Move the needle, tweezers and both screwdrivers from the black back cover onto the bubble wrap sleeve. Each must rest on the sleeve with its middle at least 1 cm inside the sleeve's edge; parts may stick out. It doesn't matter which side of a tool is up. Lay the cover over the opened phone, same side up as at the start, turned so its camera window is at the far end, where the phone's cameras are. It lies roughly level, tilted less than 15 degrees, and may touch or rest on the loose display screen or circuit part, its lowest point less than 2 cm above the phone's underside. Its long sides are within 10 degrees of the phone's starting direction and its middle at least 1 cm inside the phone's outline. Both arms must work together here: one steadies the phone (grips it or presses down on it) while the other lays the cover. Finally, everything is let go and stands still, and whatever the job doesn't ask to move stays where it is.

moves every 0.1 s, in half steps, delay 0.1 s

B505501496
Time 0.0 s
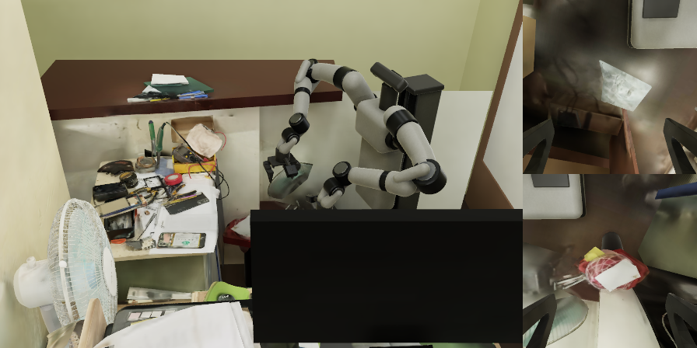C534 R519799681497600500406497465089e550712751 L552800598499600501594500534089e620713564

B510501494
B515502493
B518502492
B519503492
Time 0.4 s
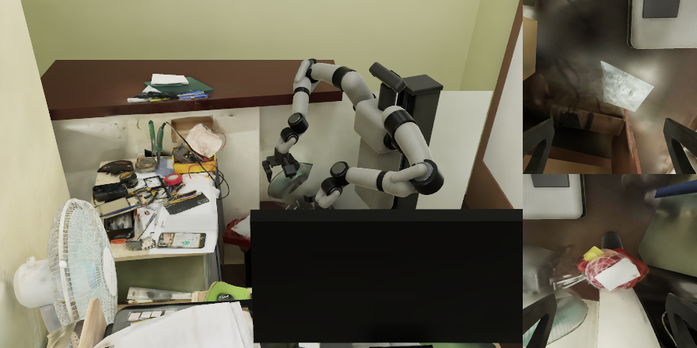C534 R516799681497600500406497466089e549712751 L549800598499600501594500533089e617713563

B519503491
B519504491
B519504491
B520504492
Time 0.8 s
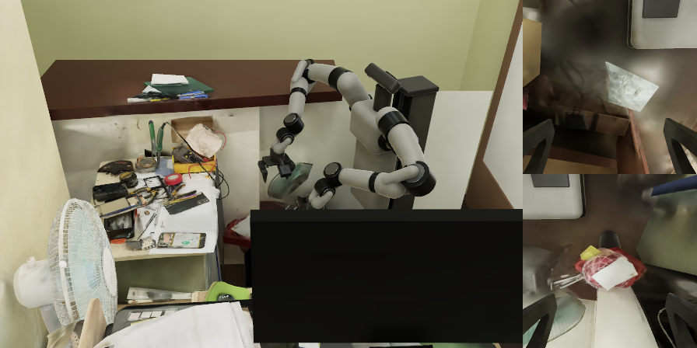C534 R512799681497600500405497468089e546712750 L543800597499600501595500531089e610713561

B520503492
B520503492
B519503492
B519503491
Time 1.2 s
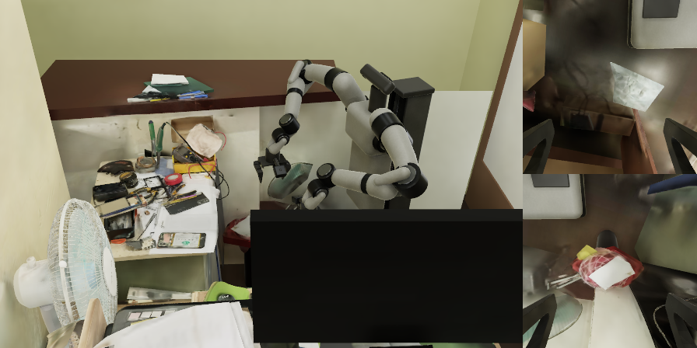C534 R508799680497600500405497469089e543712749 L538800596499600501595500530089e605713559

B519504492
B519504492
B519504491
B519504492
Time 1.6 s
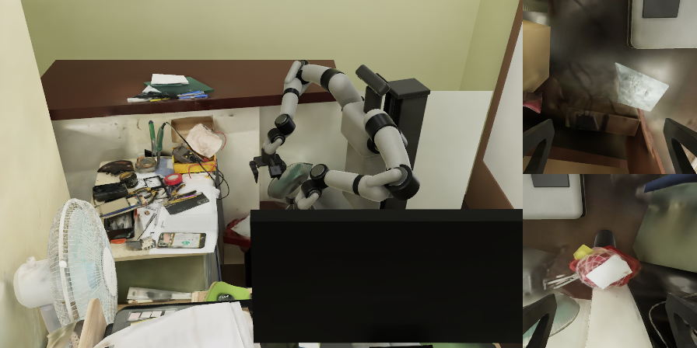C534 R504799680497600500404497471089e540712748 L531800595499600501596500528089e598713556

B519503491
B519503492
B520503492
B520504491
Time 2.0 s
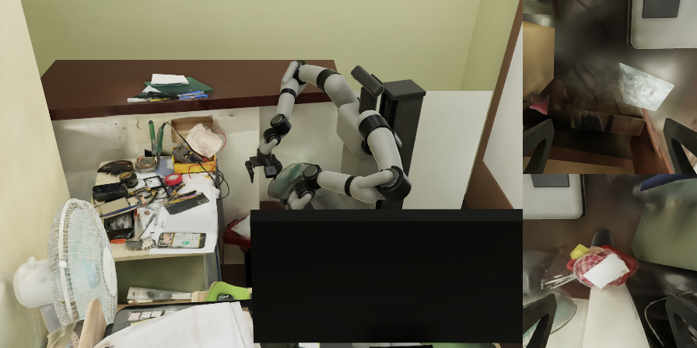C534 R500799680497600500404497473089e537712747 L526800595499600501597500526089e591713554

B520504491
B519504492
B519504492
B519503492
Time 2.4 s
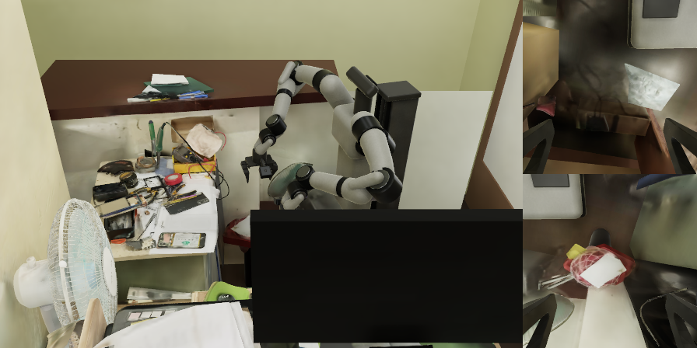C534 R495799679497600500403497475089e534712746 L520800594499600501597500524089e584713552

B519503492
B519503491
B519503491
B519504491
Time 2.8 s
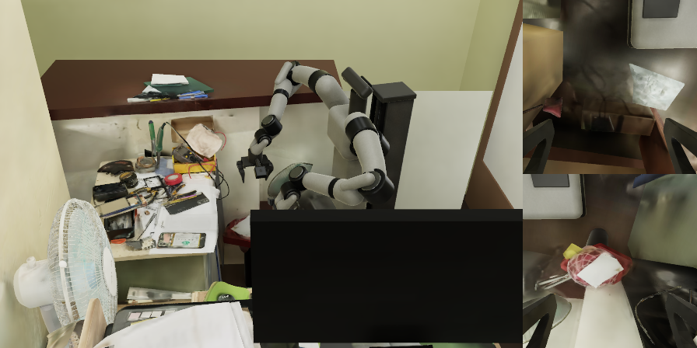C534 R491799679497600500403497477089e531712745 L514800594500600501597500522089e578713551

B519504492
B519504492
B520504492
B520503492
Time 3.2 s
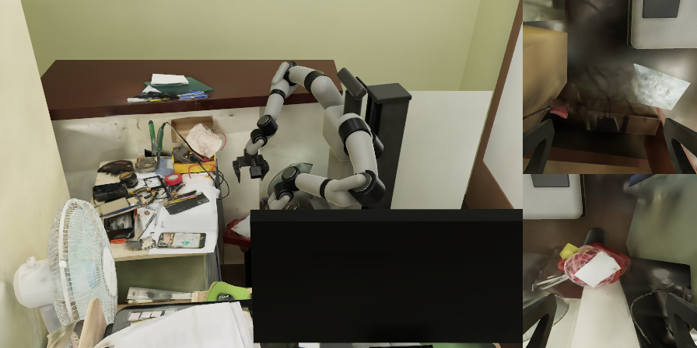C534 R487799679497600500402497478089e528712744 L508800593500600501598500521089e571713549

B520503491
B519503491
B519503491
B519503492
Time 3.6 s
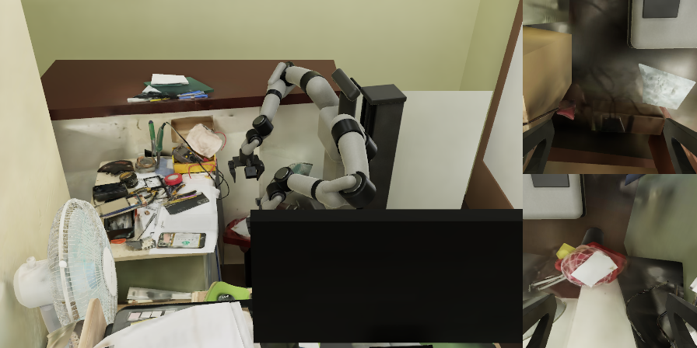C534 R483799679497600500402497480089e525712744 L503800593500600501598500519089e566713548

B519503492
B519503492
B519503492
B519503492
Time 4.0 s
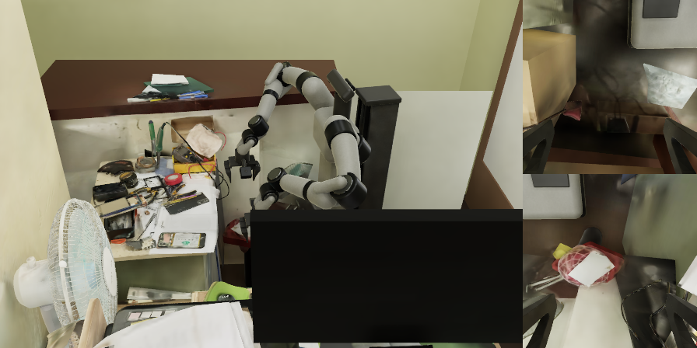C534 R478799679497600500402497482089e522712743 L497800592500600501599500517089e558713546

B519503492
B520502491
B520502491
B520502491
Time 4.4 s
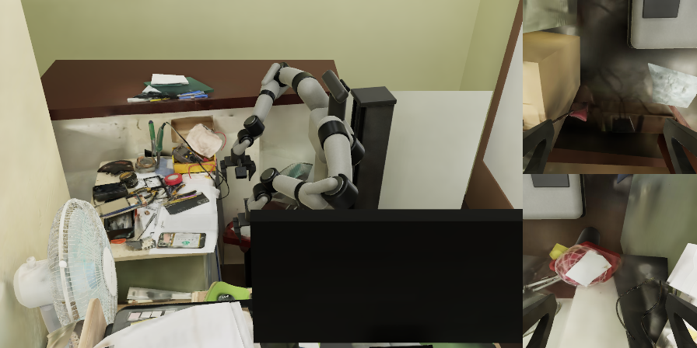C534 R475799679497600501401497483089e519712742 L492800592500600501599500516089e553713545

B520502492
B519502492
B519502492
B519502492
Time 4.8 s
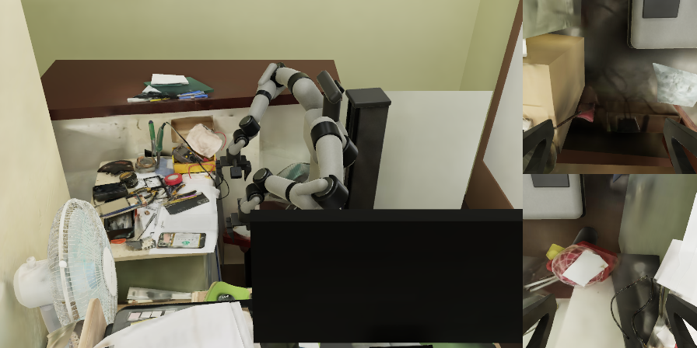C534 R471799679497600501401497485089e516712741 L486800592500600501599500514089e546713544

B519501491
B520501491
B520501492
B520502492
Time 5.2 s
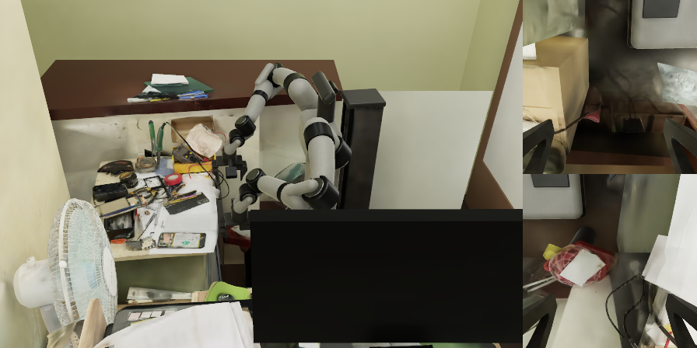C534 R466799680497600501401497487089e513712741 L479800592500600501599500512089e538713542

B520502492
B520502492
B519501491
B519501491
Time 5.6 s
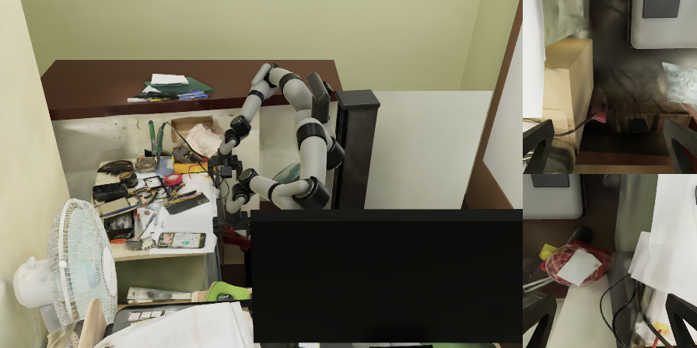C534 R462799680497600501401497489089e510712740 L474800592500600501599500510089e532713542

B519501491
B520502492
B520502492
B520502492
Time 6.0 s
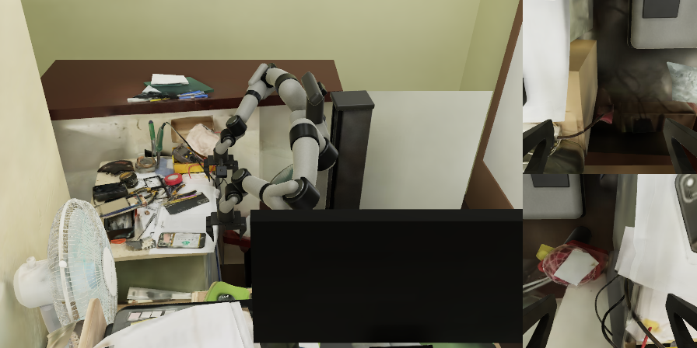C534 R457799681497600501400497491089e507712740 L468800592500600501600500508089e525713541

B520502492
B519502492
B519502491
B519501491
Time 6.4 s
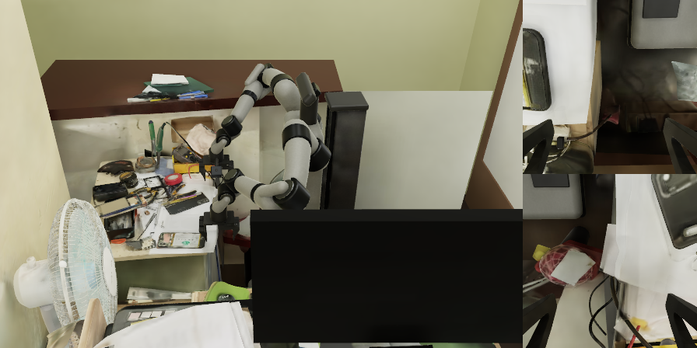C534 R453799681497600501400497493089e503712739 L462800593500600501600500506089e518713540

B520501491
B520501492
B520502492
B520502492
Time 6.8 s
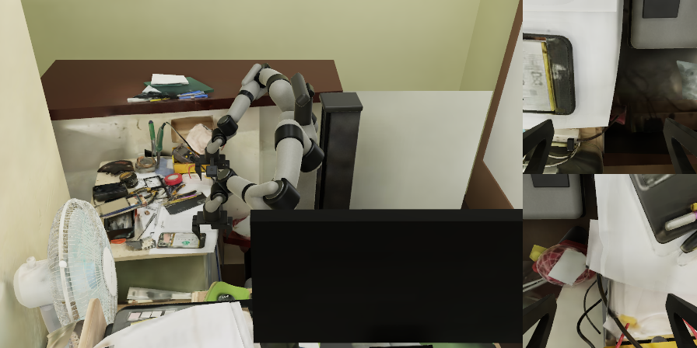C534 R450799682497600501400497494089e501712739 L457800593500600501600500505089e512713540

B520502492
B520502492
B520502492
B519502491
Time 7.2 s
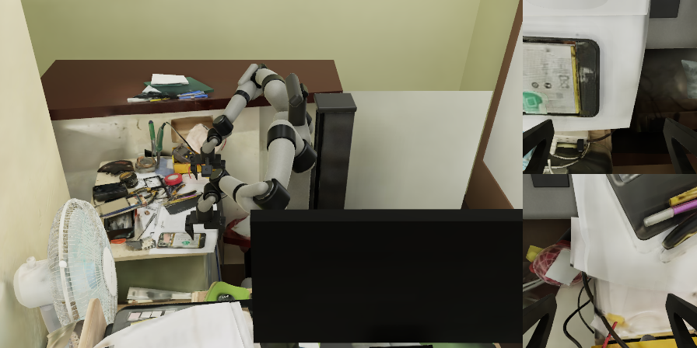C534 R445799682497600501400497496089e497712739 L450800594500600501600500503089e504713539

B519502491
B519501491
B515501494
B510500497
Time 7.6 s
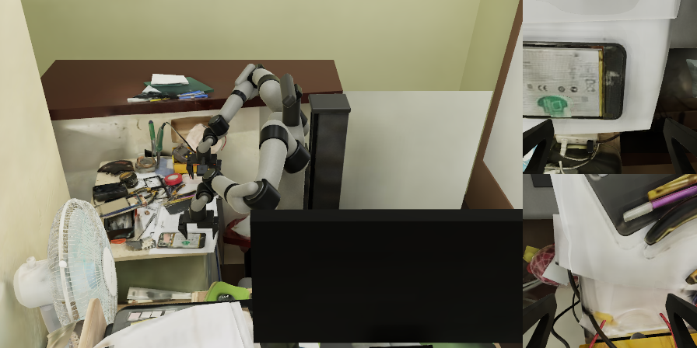C534 R441799683497600501400497498089e495712739 L445800594500600501600500501089e499713539

B505500499
hold
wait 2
R498498496500484500500 L504498494500516500500
R498496492500470498500 L506496486500532500500
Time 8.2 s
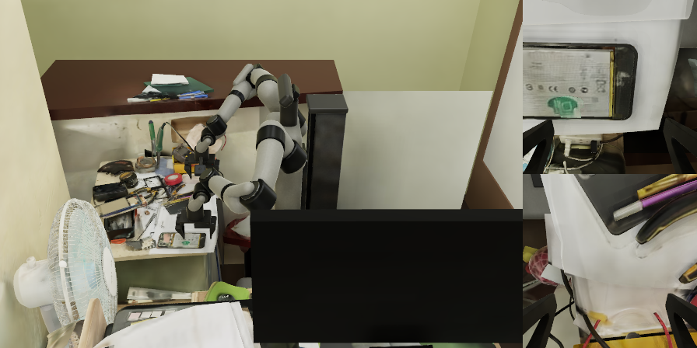C534 R440799683497600501400497496089e493711739 L444800595500600501600500499089e497713539

R498494494500464496500 L510496476498538500500
R494494498502464498500 L507496470496538500500
R496494496502462498500e502470490 L511496472498538498500e530458505
R498496494502462498500e500470488 L511496472498538500500e528458507
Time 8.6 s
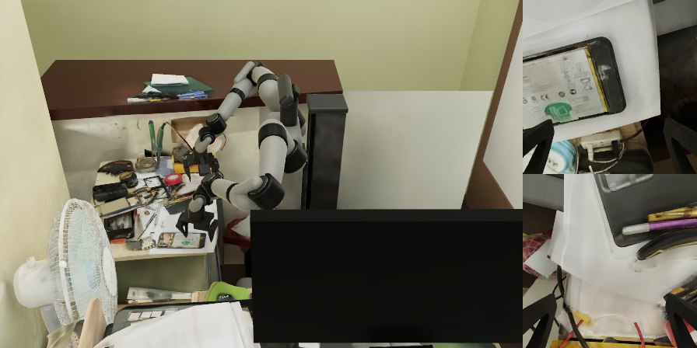C534 R440798680499600500405499468089e495708738 L446800592501600502595499467089e504707538

R490492494502464500500 L501490472498538504500
R490492486500460500500 L494488476498540506500
R494498490500460498492 L504494476498538502500
R494498494502462500492 L507496474498538500500
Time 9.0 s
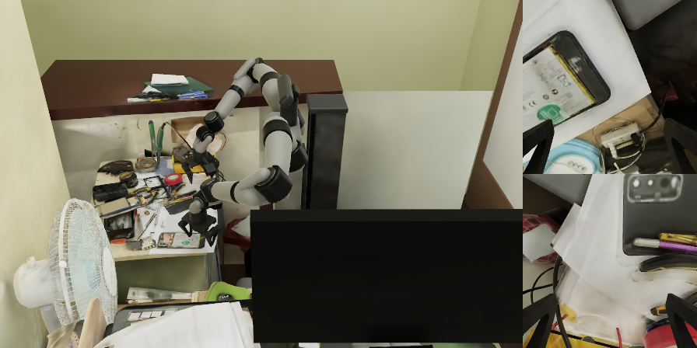C534 R439797679500600500416500446087e495705737 L447799589500600502583501445089e508702539

R492496492502462502490 L507496474498540500500
R494496490500462500495 L505494472498538502500
R492498492500462500491 L500490476498538502500
R492498492502460500494 L500492476498538502500
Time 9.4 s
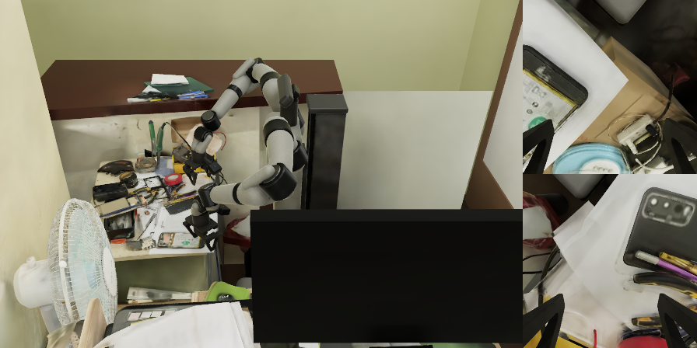C534 R439797677500600500436500423073e493705736 L450798585502600501562499421089e510700539

R494498490502460500491e484496490 L500492478500540504500
R492498490500462502494e482496490 L500492478500540504500
R492500490500462502491 L500492476500538502500
R494502488500460500494 L500492478500538502500
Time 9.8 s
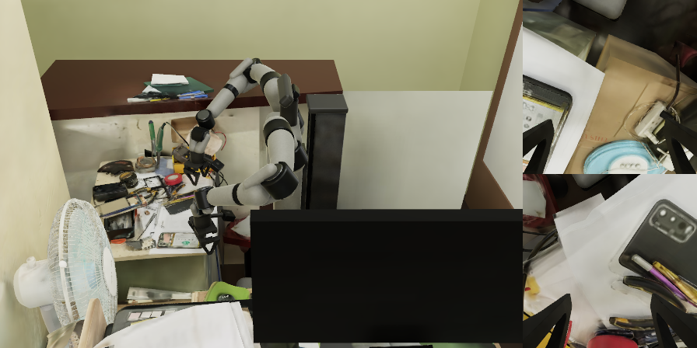C534 R438796675500600501456501410063e491705735 L452797581502600501540500408089e511699539

R494502486500460500491 L502492480500540502500
R490500486498462502494 L502492482500540502500
R494502486498460500491 L500492480500538502500
R494502486500460500494 L500494480500538502500
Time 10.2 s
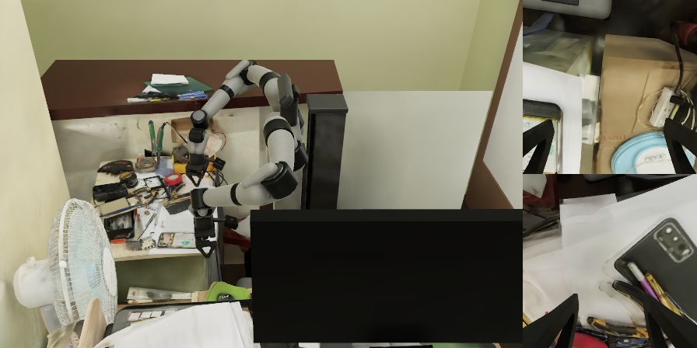C534 R437797673500600501486501401050e487706733 L453796577501600500509500400089e511699539

R494502486500462500491 L498496490500524502500
R496502484498462500495 L498498500500508502500
R494504486498460500491 L498498504
R496504486498460500494
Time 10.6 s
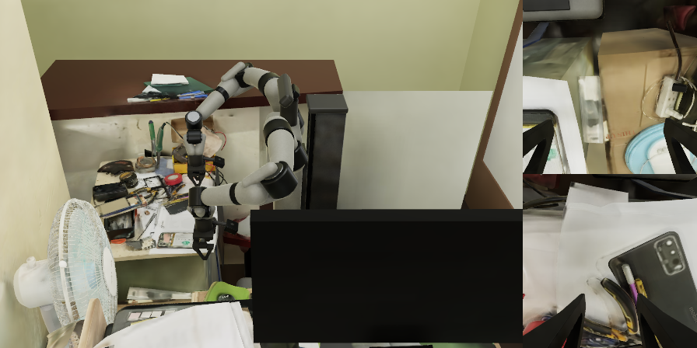C534 R436797671500600501514501401039e483708731 L453796575500600499499499400089e511699539

R496504486498462500491
R498506488500462500494
R498512492500476500500
R500514494498490498500
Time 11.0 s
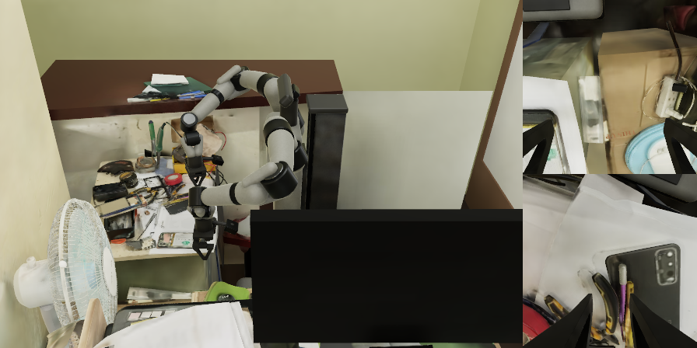C534 R435798669499600501537502407029e479711729 L453796575500600499499499400089e511699539

R500514498
R498512498500496500500
R500512496
R500512496
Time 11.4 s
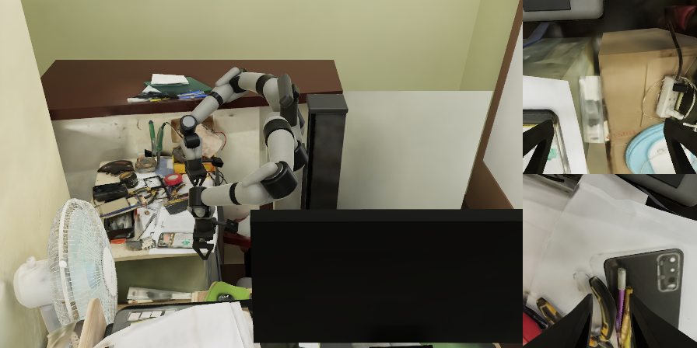C534 R435800669499600501539502408029e478713729 L453796575500600499499499400089e511699539

R500512496498496498500
R498508498
hold
hold
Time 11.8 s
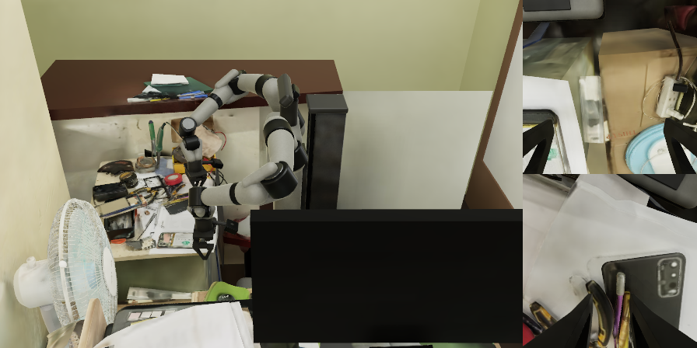C534 R435802669500600501540501408029e477714728 L453796575500600499499499400089e511699539

hold
R506502496500500500500
R510504494
R512504494
R512504496500502500500
R510508498
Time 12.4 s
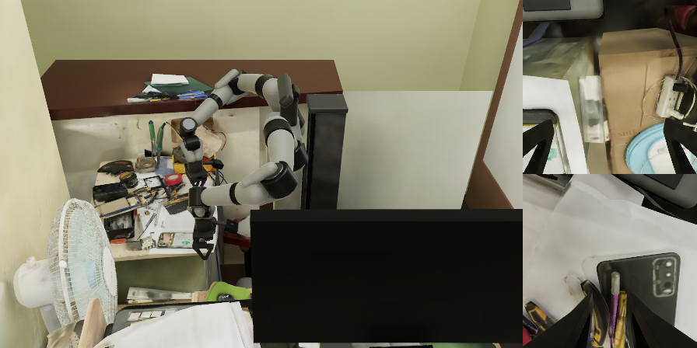C534 R436802667499600500540500409029e477714728 L453796575500600499499499400089e511699539

R508512500
R510514500
R508510500
R506506500
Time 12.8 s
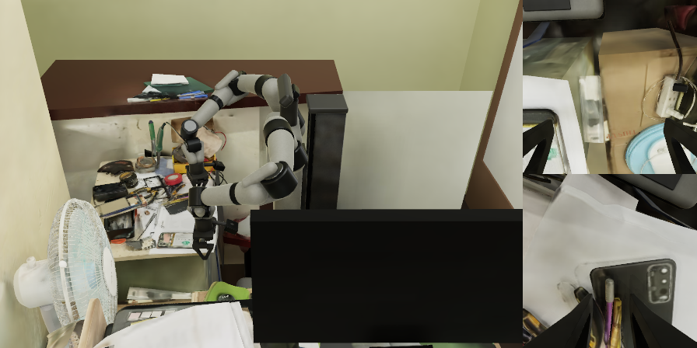C534 R437803667500600500540500408029e477715729 L453796575500600499499499400089e511699539

R504504502
R504502502
R504502502
R502502502
hold
